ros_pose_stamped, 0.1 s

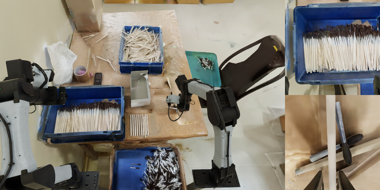R 388 -225 21, -1 -1 -100, 98 -21 -1, 19. L 270 376 355, 48 0 -88, 2 -100 1, 98. Camera -112 26 950, 55 -2 -84, -2 -100 1
right_pose: {position: {x: 0.3879, y: -0.2255, z: 0.0206}, orientation: {x: -0.779, y: -0.627, z: 0.007, w: 0.001}}
right_gripper: {position: 0.0190}
left_pose: {position: {x: 0.2703, y: 0.3764, z: 0.3547}, orientation: {x: 0.969, y: 0.010, z: 0.247, w: 0.003}}
left_gripper: {position: 0.0981}

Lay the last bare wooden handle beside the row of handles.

right_pose: {position: {x: 0.3879, y: -0.2255, z: 0.0206}, orientation: {x: -0.778, y: -0.628, z: 0.007, w: 0.001}}
right_gripper: {position: 0.0136}
left_pose: {position: {x: 0.2703, y: 0.3763, z: 0.3548}, orientation: {x: 0.969, y: 0.010, z: 0.247, w: 0.004}}
left_gripper: {position: 0.0982}
